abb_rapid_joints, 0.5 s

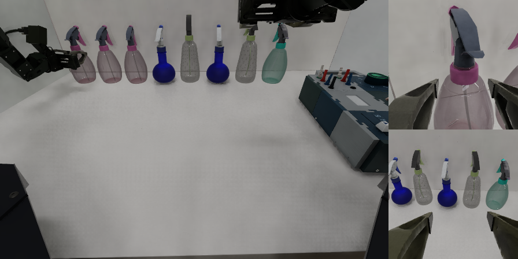R joints 54 -11 62 66 -56 -37, 324 -143 249, 96 3 -27, 4 -100 0, 67. L joints 25 58 -2 43 -62 -25, 625 429 100, 97 -25 -6, -25 -97 1, 60. Camera -116 -8 310, 80 1 -60, 1 -100 -1
T_ROB_R: MoveAbsJ [54.2,-10.6,61.8,66.0,-55.7,-36.9], vmax, fine, tool0;
T_ROB_R: g_MoveTo 66.9;
T_ROB_L: MoveAbsJ [25.1,58.2,-2.2,43.4,-61.5,-25.1], vmax, fine, tool0;
T_ROB_L: g_MoveTo 59.9;

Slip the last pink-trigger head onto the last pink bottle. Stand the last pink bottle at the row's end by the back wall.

T_ROB_R: g_MoveTo 68.2;
T_ROB_L: MoveAbsJ [25.1,58.4,-2.5,43.4,-61.4,-24.8], vmax, fine, tool0;
T_ROB_L: g_MoveTo 68.2;
